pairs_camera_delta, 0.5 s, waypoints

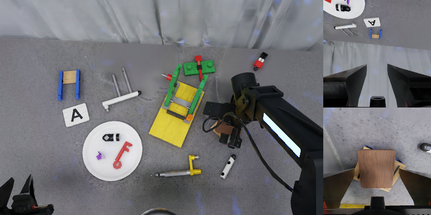R 222 58 752, 0 31 95, -34 89 -29, 82. L -285 152 473, -12 -56 82, -99 16 -3, 36. Camera 768, 0 -31 -95

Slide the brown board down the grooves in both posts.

R: position x=+0 y=+0 z=+3 rotation rx=+0.4 ry=+0.0 rz=+0.0 grip=-3 | L: position x=+0 y=+0 z=+0 grip=+1
